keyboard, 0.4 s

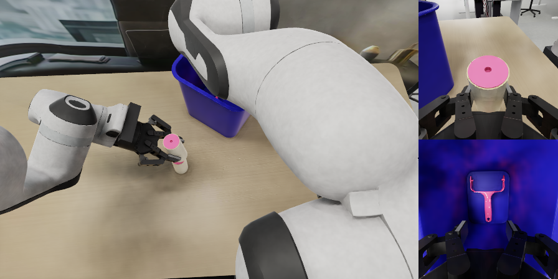R 45 619 453, 0 100 0, 56 0 83, 55. L -89 690 252, 85 52 -12, -14 0 -99, 40. Camera 862, 0 93 37, 100 0 0

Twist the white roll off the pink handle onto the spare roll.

R> a25 r33 s28 i1 l1 z5 L> f7 j2 x40
